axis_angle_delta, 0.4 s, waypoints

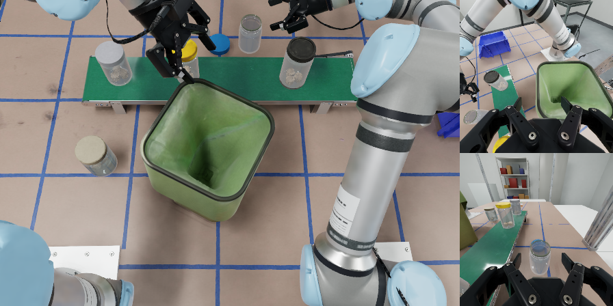R 754 -154 134, 1 89 -46, 100 -1 0, 87. L 424 25 344, -28 -55 -79, -89 45 0, 88. Camera 0 -5 926, 38 -3 -93, -2 -100 3

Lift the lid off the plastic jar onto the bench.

right position: -7.8 11.1 2.0; rotation: 0.02 0.00 1.00 11.6; gripper: 8.7
left position: 0.0 0.0 0.0; rotation: -0.60 0.20 -0.77 0.4
